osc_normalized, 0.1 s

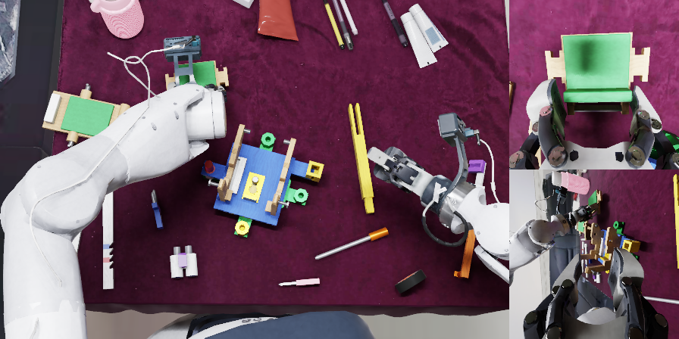R 417 -179 216, 59 70 -40, 0 -50 -87, 35. L 585 143 52, 50 7 -87, 14 -99 0, 85. Camera 118 21 1326, 24 0 -97, 2 -100 0

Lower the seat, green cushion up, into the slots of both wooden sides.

[0.004, 0.029, 0.027, 0.057, 0.018, 0.022, 0.46, -0.037, -0.059, 0.143, -0.015, -0.024, -0.101, 0.30]
